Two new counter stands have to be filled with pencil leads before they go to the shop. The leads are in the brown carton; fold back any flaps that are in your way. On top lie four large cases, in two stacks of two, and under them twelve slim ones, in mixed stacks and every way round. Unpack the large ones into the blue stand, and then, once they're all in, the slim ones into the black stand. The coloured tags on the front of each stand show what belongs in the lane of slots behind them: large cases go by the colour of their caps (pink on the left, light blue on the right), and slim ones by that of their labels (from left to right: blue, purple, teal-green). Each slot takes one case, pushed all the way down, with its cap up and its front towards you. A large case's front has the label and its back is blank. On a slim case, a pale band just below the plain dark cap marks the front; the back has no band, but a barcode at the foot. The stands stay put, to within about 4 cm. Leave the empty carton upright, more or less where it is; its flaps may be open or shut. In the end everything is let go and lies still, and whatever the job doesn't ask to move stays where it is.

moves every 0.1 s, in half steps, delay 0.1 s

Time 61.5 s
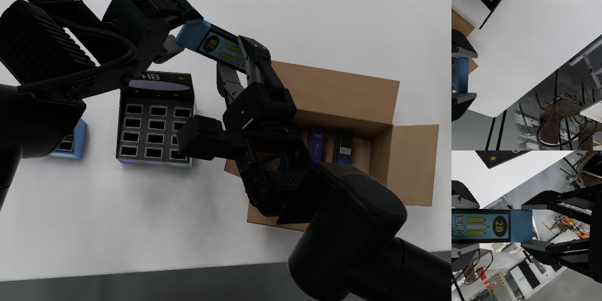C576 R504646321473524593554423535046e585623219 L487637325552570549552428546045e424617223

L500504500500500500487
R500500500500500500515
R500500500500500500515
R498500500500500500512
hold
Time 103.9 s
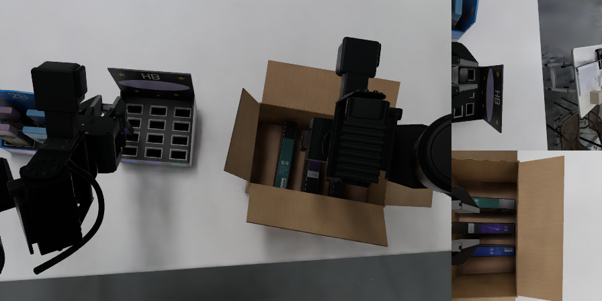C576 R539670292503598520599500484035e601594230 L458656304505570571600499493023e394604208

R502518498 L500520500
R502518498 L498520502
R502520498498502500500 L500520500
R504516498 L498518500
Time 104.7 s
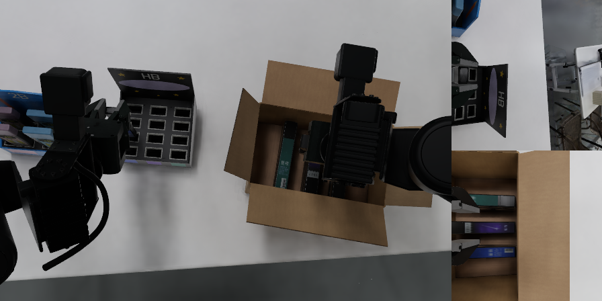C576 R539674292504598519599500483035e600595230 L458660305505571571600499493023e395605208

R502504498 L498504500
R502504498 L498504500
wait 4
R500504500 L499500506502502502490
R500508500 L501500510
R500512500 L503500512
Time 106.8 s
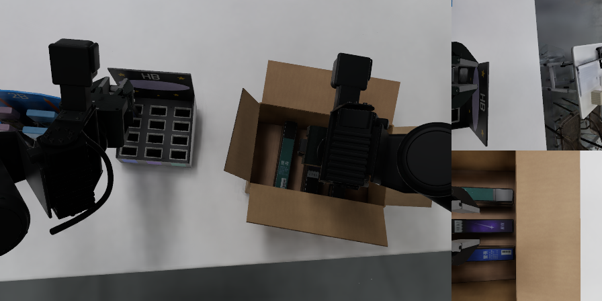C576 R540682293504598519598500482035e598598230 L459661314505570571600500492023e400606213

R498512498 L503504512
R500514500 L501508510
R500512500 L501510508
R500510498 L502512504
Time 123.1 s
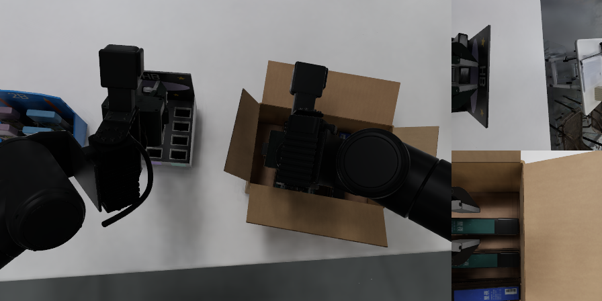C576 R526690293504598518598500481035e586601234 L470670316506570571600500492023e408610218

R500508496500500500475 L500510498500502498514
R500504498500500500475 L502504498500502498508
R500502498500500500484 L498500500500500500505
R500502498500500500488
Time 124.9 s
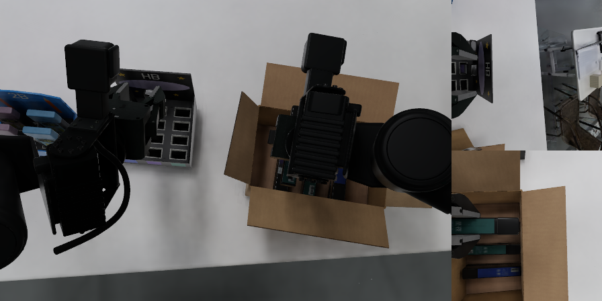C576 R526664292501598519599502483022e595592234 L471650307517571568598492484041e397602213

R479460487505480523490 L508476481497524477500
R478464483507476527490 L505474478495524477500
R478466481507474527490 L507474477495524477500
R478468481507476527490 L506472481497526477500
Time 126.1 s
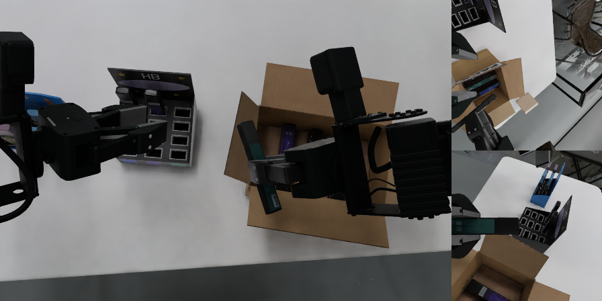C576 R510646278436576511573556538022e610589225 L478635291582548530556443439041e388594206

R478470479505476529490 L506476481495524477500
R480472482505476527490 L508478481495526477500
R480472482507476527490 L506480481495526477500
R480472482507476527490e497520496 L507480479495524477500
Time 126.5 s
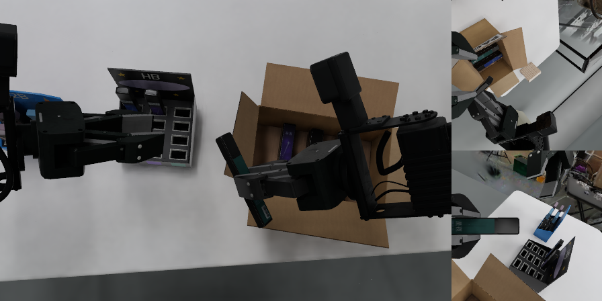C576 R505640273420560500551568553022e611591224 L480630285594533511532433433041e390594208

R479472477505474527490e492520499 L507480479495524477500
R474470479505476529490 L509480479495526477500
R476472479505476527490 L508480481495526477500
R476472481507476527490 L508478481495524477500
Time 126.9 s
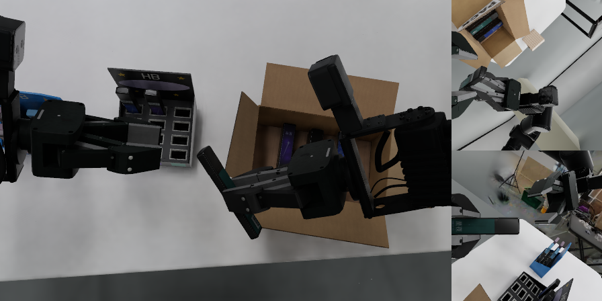C576 R501635268411543485525574563022e609594224 L482625280598516490505427432041e393596212

R474470481507476527490 L507478479497524477500
R485482490502486516490 L503490488497514488500
R494494501
R500500504
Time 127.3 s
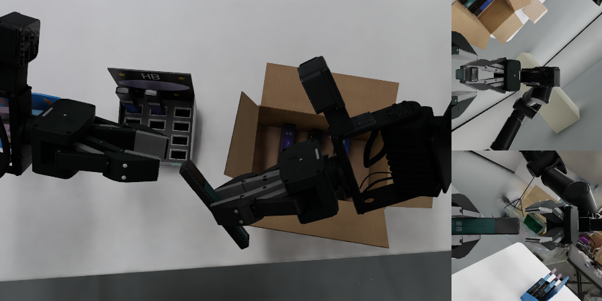C576 R498631265408532476509574566022e608595225 L483622277598506480491426434041e396597215

hold
hold
L516502498
L531504494
L540504489
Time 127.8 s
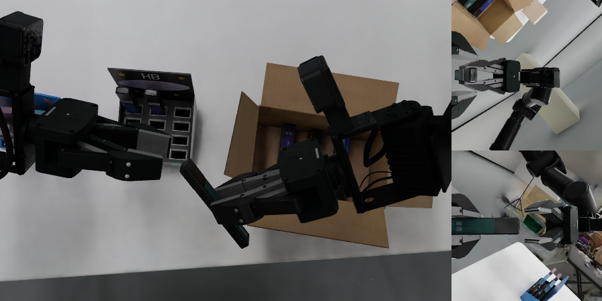C576 R498631265408532476509574566022e608595225 L485622277598507480491426434041e397598215

L540504489
L523500493500500498468
L508498497500500498468
L500498500500498500478
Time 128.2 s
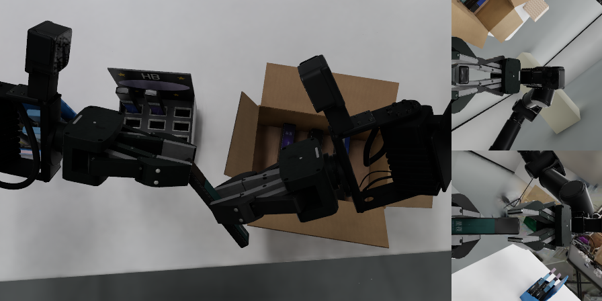C576 R498631265408532476509574566022e608595225 L490623275598506480491425434023e398599216

L500498500500500500488
L500498500500500500488
L500498500500500500488
R500500500500500500518
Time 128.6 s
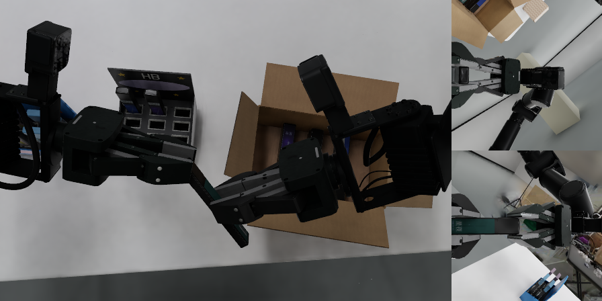C576 R498631265408532476509574566022e608595225 L490623276598506480491425434023e398599216

R500500500500500500518
R500500500500500500514
hold
hold
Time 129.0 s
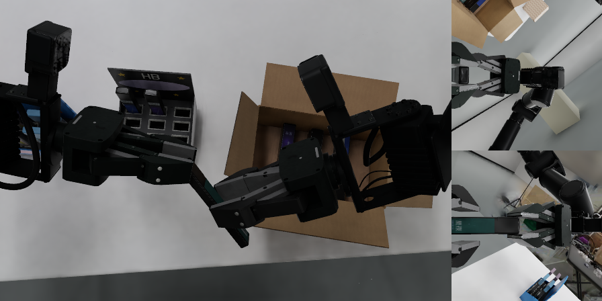C576 R498631265408532476509574566039e608595224 L490623275598506480491425434023e398599216

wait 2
R527490507
R555480515
R570478520
R556496521499512488495 L497502508503488510490
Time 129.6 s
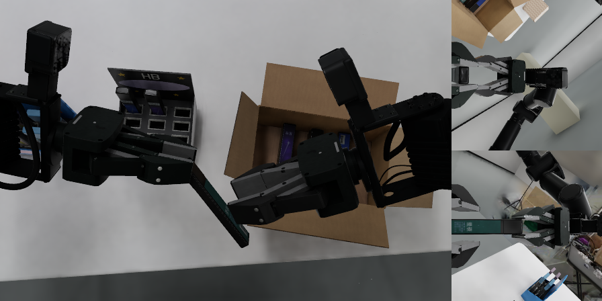C576 R506628267408532476508575566039e611593223 L490623276598506480491425434023e397599215

R542516521497520477495 L496506516506476521490
R533522514497520475500 L492506515505476523490
R530522516497522475500 L494506513505476523490
R533520514495522477500 L494506515505474523490
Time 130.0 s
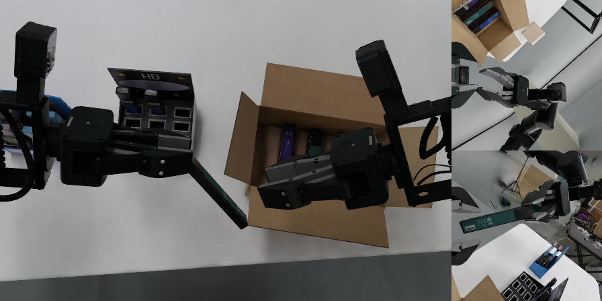C576 R514633271413547490532573561035e615590220 L489625280597523500517429432023e393596211

R533520514495520477500 L494506513505476523490
R533522514497520475500 L492506515505476523490
R533524514497520475500 L494506515505476523490
R533526512495520475500 L494506515505476523490
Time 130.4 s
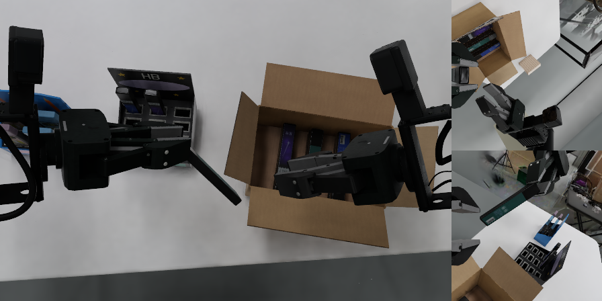C576 R520638275422562502554566552035e617588219 L487627284590540519542436435023e389594207

R533526512495522475500 L494504513505476523490
R533526512495522477500e505504493 L494504515505474523490
R533524512495520477500e503506494 L496504516507474523490
R531524512495522477500 L496504516507476523490
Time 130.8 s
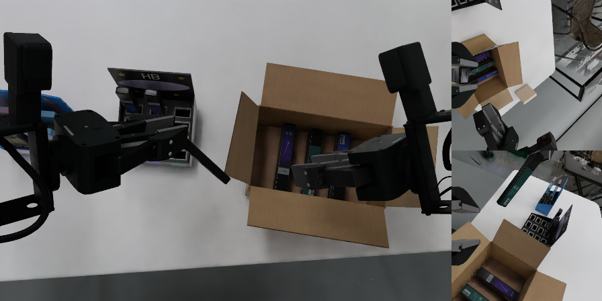C576 R527644278436576511573556539035e618587218 L486629288575554538565449444023e388593206

R530524516497522477500 L496504516505476523490
R531528512495520475500 L498504516505476523490
R531526514495522475500 L501506512505476523490
R529524513495522477500 L500506514505476523490
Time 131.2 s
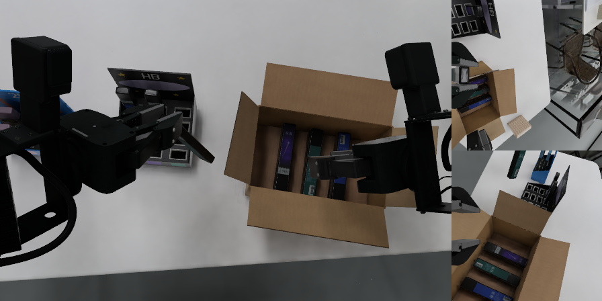C576 R535649282453587518588542523035e618588218 L483630292554564554583465458023e390593208

R527524511495520477500 L500506514503476523490
R527524511495520477500 L500510514503476523490
R527524511495520477500 L500512514505476523490
R529526511497520475500 L500518514505476523490
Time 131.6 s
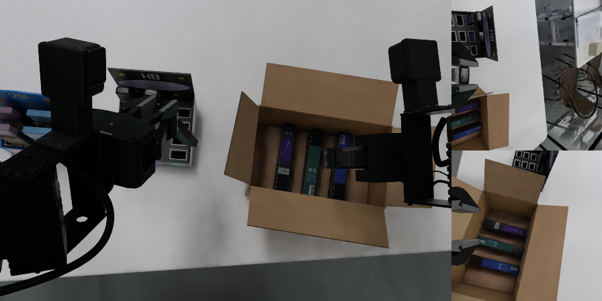C576 R541654285473594521596527507035e616588220 L481632296530570565595482475023e395596213

R529526513497522475500 L500520514505476523490
R527524511495522477500 L500532514504480521490
R527526511495520477500 L500542516504482517490
R523532511496516481500 L500560514501488510490
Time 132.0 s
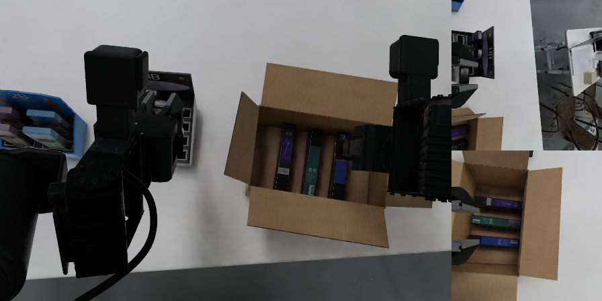C576 R548659288494598521599508490035e613590222 L480637299508570571600498491023e401601218

R515534506495512487500 L503574508
R514534504495510489500 L501570508498498502490
R508522501499504494500 L502542502
R502524498 L504534502
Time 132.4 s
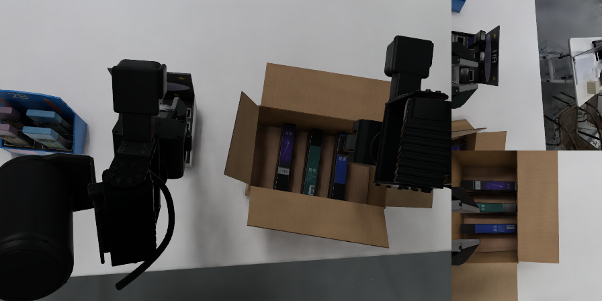C576 R551665289502598519599501483035e610592224 L480648301505571570600500493023e404605218

R500530498 L501534506
R500532498 L502540502
R500526498498502500500 L502532502
R500522498 L502526502
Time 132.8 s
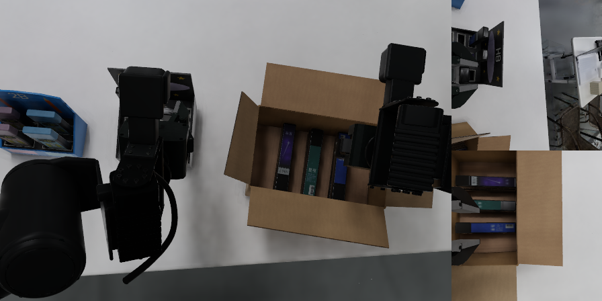C576 R551670290502598519599501483035e610593224 L480654302505571571600500493023e405607218

R500518498 L502522502
R502516498 L504520500
R502514498 L504520500
R500516498 L504518502
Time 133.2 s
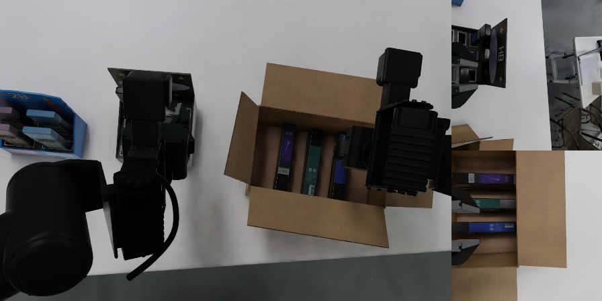C576 R551672290503598519598501483035e609594224 L480658302505571571600500493023e406608218

R498516498 L502518502
R500510498 L502512500
R500504498 L502508498
L504504500
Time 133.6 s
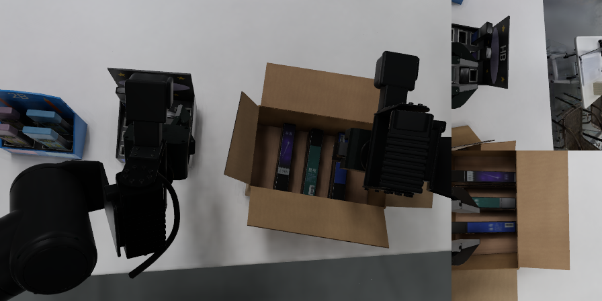C576 R551674290503598519598501483035e609595224 L480659303505571570600500493023e406609217

L504504500
L502502500
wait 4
R500506500 L499500506
R500512500 L501500512
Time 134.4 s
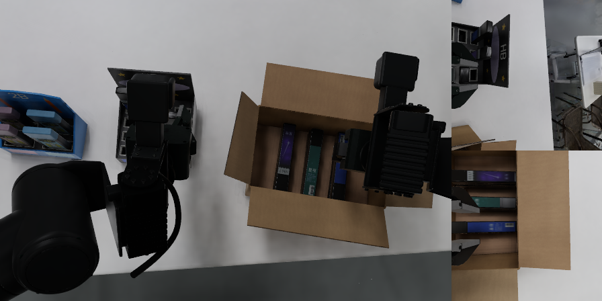C576 R551674289502598519599501483035e608595224 L481660303505571570600500493023e407609218

R502514500 L500500514
R502514500 L500500514
R500514502 L500500514
R500514500 L500498516
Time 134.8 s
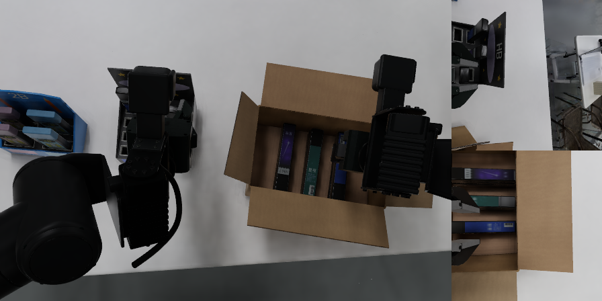C576 R551677290502598519598501483035e608596224 L481660306505571570600500493023e408609219

R500514500 L500498516
R502514500500500498500 L500500516
R502514500 L500500514
R500514500 L500500514
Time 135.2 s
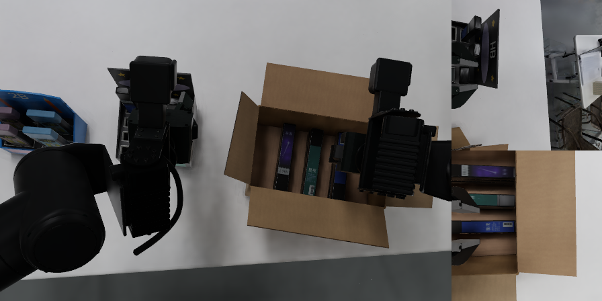C576 R551680290503598519599500483035e607597224 L481661309505571570600500493023e410609220

R500514500 L500498516
R500514500 L500498516
R502514502 L500500516
R502514502 L500502514
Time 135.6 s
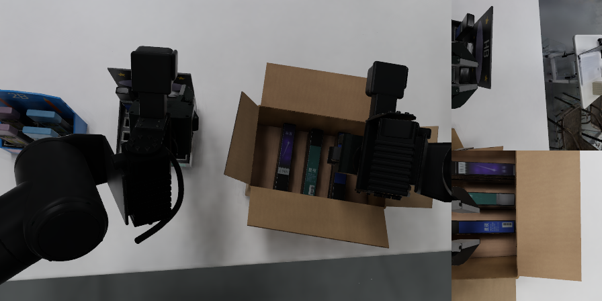C576 R551682290503598519599500483035e606598225 L481661312505571570600500493023e411608222

R502514500 L500502514
R502514498 L501504512
R502514500498498500500 L501506510
R500514500 L501508508
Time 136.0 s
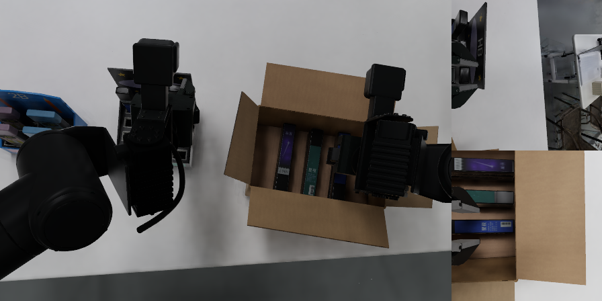C576 R551685290503598519599500483035e605599225 L481662314505571570600500493023e413608223

R500512500 L499510506
R500514500 L500512504
R502514500 L500514500
R500514498 L500514498
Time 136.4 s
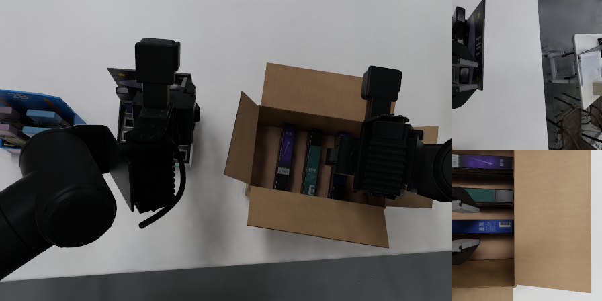C576 R551688291503598519599500484035e604600225 L481664315505571571600500493023e414609223

R500514498 L500514500
R500514498 L500514500
R502514500 L500516500
R500514500 L500516500
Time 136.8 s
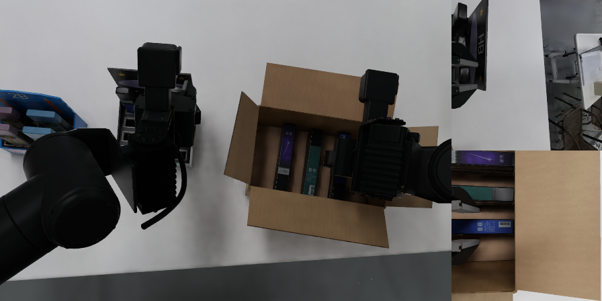C576 R551690290503598519599500484035e603601225 L481667315505571571600500493023e414610223

R500514500 L500516498
R500514500 L498514498
R502514500 L498516500
R502514500 L500516500
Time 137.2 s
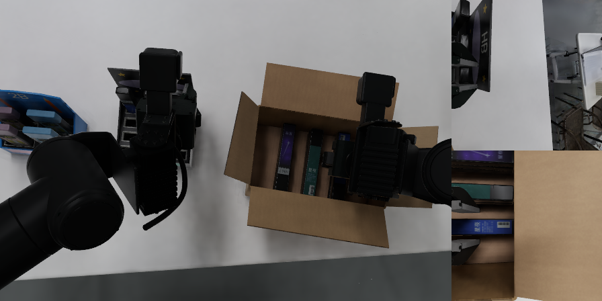C576 R551693290503598519599500484035e602602225 L481670315505571571600500493023e415611222

R502508500500500500475 L500510498500500500514
R500502498500500500475 L500502498500500500508
R500500500500500500484 L500500500500500500505
R500500500500500500488
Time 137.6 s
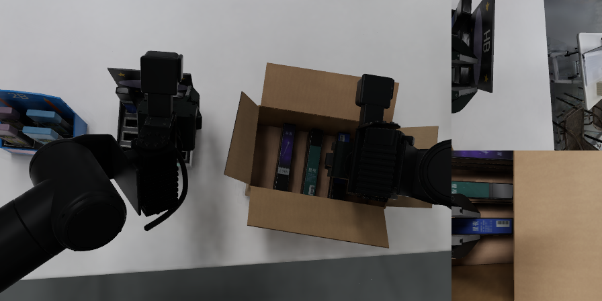C576 R551694290503598519599500484022e602602225 L481671315505571571600500493031e415612222

R502500500500500498488
R502500500500500498488
hold
hold
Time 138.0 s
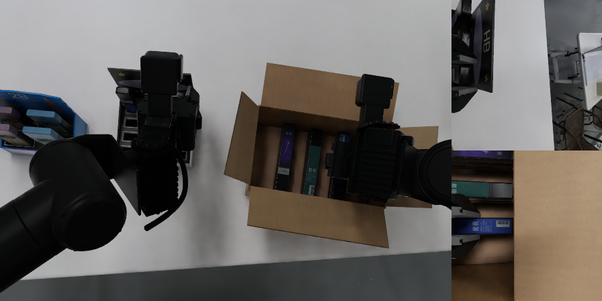C576 R551694290503598519599500484022e603601225 L481671315505571571600500493030e414611222

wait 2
R500470500 L499462488
R500440500 L497426475
R497406506 L497402473504502500500
R497390506 L500404468506504503500
R497400508 L504436468511506505512
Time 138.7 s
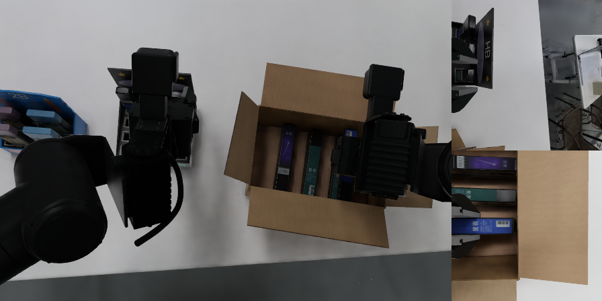C576 R552679289505598518599498484023e606597225 L481656308505571571600502492030e409608221

R497414508 L506466470517510510512
R498422504 L504486466515510512508
R500450504 L503494478507506507500
R488452503501498508490 L505496474513510512500
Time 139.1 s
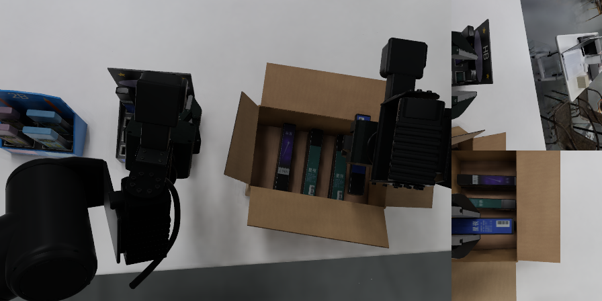C576 R551665290504598519599499484023e609592225 L482650303505564577599509486041e405606218

R474440497496498514490 L505492462524514519500
R481450504499498510490 L506500464513510512500
R466472500498496518490 L508500465513512512500
R442482493492494529490 L506492463524516519500
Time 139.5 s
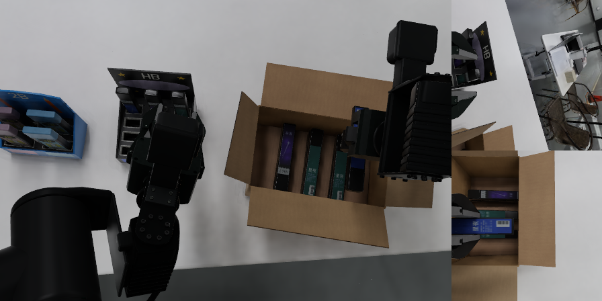C576 R546657289494599516599509486023e610590225 L483648298506552585596522480041e403607216

R432484494490494535490 L510498447526518521500
R430486492490492537490 L510498447524518521500
R430486492490492535490 L510498447524518521500
R430486492488494535490 L508496449526518521500
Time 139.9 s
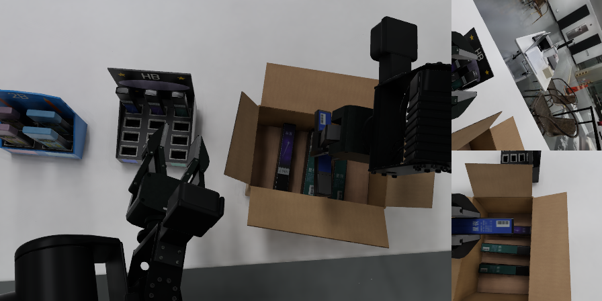C576 R531654287468594507594533490022e607591227 L485646288511535593587541474041e400608212

R429486491488494535490 L508498447525518523500
R430488492490494535490 L508496449525516523500
R430486492490492537490e469534506 L510496449524516521500
R431486490490492537490e463538508 L510496449524518521500
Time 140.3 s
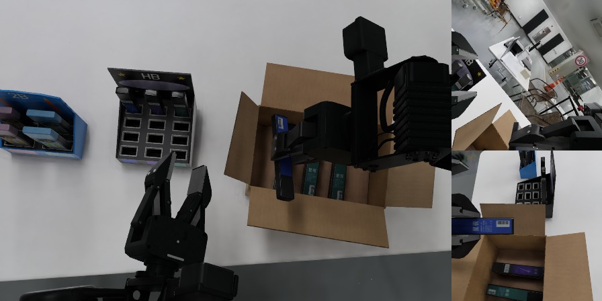C576 R517651285445584498583555491022e602595229 L488644278518518597576560474041e398608209

R429486489488494537490 L510496451526518521500
R429486489488494535490 L510496451526518521500
R434486494490494533490 L508498453522516521500e490502483
R446488494491496527490 L505498460518514516500e490502483
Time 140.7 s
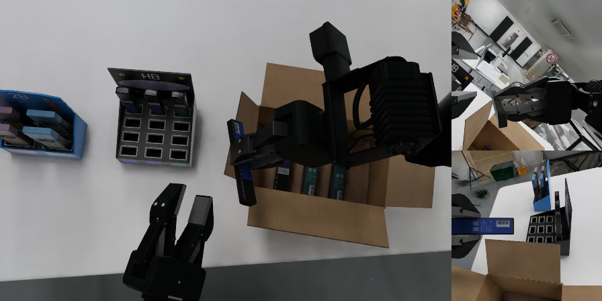C576 R502649283426566488567573490022e594600231 L490642269529502596562576479041e396608207

R458492497493498521490 L504500468513510512500
R476494497496498514490 L502502482507504509500
R482494498497498512490 L502498486507504507500
R478492499496498514490e474516501 L504494484509506505500
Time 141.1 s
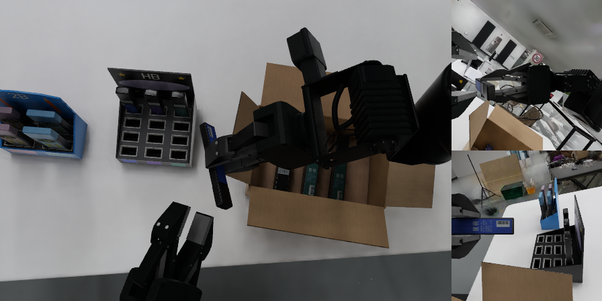C576 R496648282419557485559580488023e588603232 L491642264534497594555581482041e395608206

R478492497497498512490e472516501 L502498484507506507500
R482492498497498510490 L501500488505504507500
R484494500497498510490 L501498490505504505500
R484494500497500510490 L501498490505504505500
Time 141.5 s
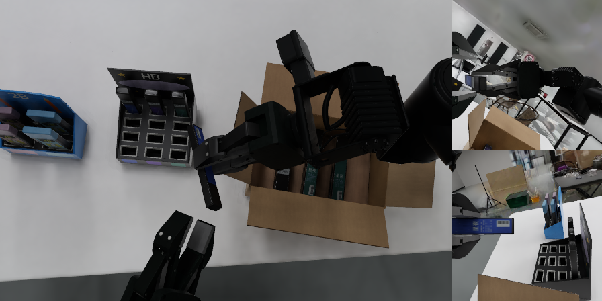C576 R492647281416551482554584488023e584605233 L491642262538494592552584485041e395607206

R486492500497500508490 L501498490505504505500
R486492500497498508490 L501498490505504505500
R490494501499500506490 L501500494
R498494504
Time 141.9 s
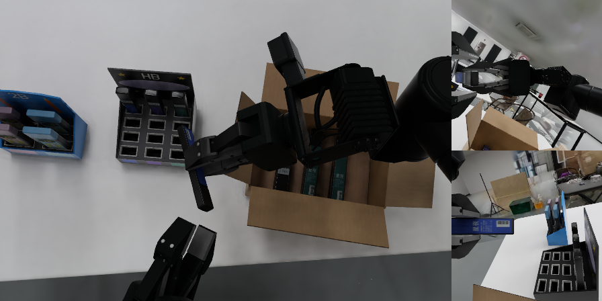C576 R489647281414547481550585487023e581606233 L492642260540492591549586486041e395607206

R502494502 Le497504492
R502494502 Le497504492
R500494500 L496498502
R500496500
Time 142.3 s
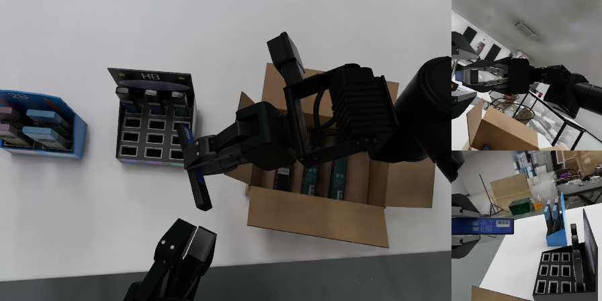C576 R489646281414547481550586487023e581606233 L492642260541492591548586486041e394607205

hold
hold
hold
hold
hold
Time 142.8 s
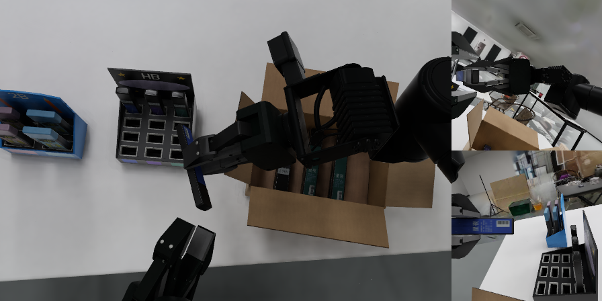C576 R489646281414547481549586487023e581606233 L491641260540492591549586486041e395607205

L507500513
L513500528
L516500538
L516500538
L509500523500500498468
